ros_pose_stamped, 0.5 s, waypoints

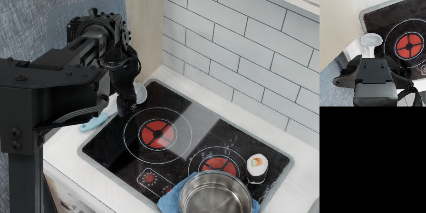R 335 205 31, -1 1 -100, -26 -96 0, 44. Camera 18 -133 596, 48 38 -79, 62 -78 0
pose: {position: {x: 0.3345, y: 0.2050, z: 0.0306}, orientation: {x: -0.991, y: 0.132, z: 0.004, w: 0.003}}
gripper: {position: 0.0439}

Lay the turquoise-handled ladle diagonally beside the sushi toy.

pose: {position: {x: 0.3367, y: 0.2057, z: 0.0168}, orientation: {x: -0.991, y: 0.132, z: -0.002, w: 0.006}}
gripper: {position: 0.0000}
